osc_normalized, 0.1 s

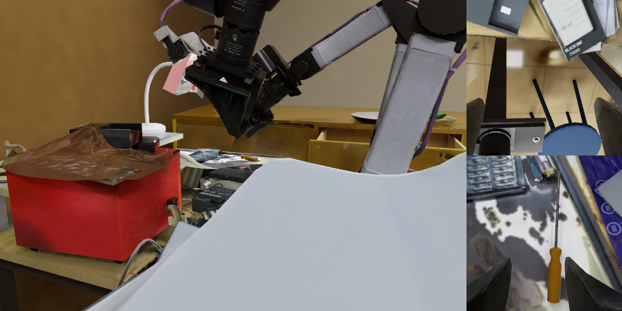R 384 -219 122, 77 -21 -60, -31 -95 -7, 41. L 243 171 224, 34 -12 -93, 12 -98 17, 86. Camera 1 770 321, 37 -90 -24, -92 -39 0

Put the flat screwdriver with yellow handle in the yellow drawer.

[0.000, 0.000, 0.000, 0.001, 0.000, 0.005, 0.06, 0.000, 0.000, 0.000, 0.000, 0.000, 0.000, -1.00]
